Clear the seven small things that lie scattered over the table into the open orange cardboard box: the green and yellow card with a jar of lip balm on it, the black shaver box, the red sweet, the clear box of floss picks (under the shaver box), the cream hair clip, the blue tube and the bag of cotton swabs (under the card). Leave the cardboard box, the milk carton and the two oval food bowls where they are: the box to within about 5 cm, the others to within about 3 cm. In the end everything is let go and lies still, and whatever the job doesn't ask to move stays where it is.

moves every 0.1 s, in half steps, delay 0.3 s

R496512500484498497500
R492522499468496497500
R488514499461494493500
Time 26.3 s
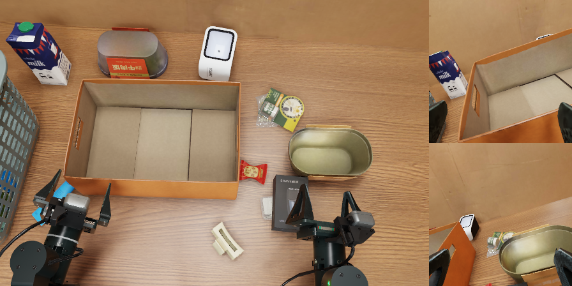C569 R556678295506502600595531494094 L434683303519509598594528479095

R484486499467492491500
R486486499469492490500
R490492501467494489500
R492494501465494489500
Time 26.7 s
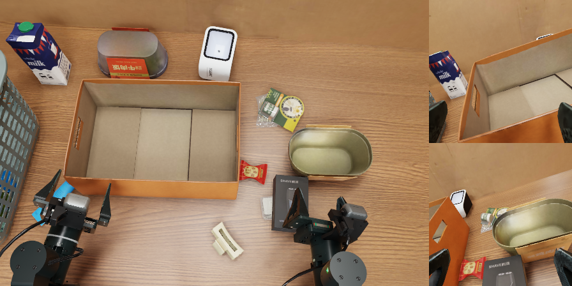C569 R554687294504525597595529489094 L434683303519509598594528479095

R492492503465494489500
R492492505467494489500
R492494505467492489500
R493496507467492489500
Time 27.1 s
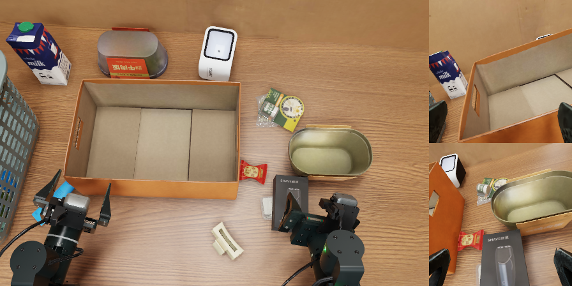C569 R551692292500550587596523487094 L434684303519509598594528479095

R493494507467492489500
R491494509467492489500
R493496511467492489500
R493496511469492490500
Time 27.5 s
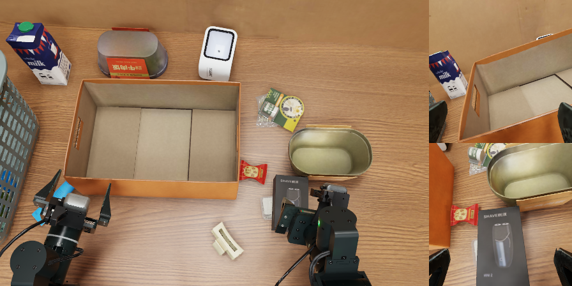C569 R550697291499569572598517486094 L434684303519509598594528479095

R495494512475494490500
R495490514481494491500
R495488516483494491500
R495490514483494493500
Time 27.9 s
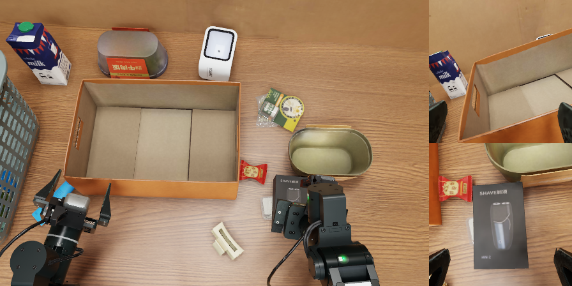C569 R548702289499587549599508487094 L434684303519509598594528479095

R495492514483494493500
R495490516487494493500
R497484518498496494500
R499480518504496496500
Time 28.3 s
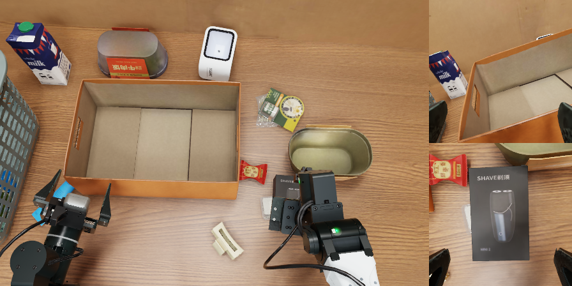C569 R547704288500594534599504488094 L434684303519509598594528479095

R501480518506498498500
R501478518506498498500
R501480518506498498500
R501484514506498498500
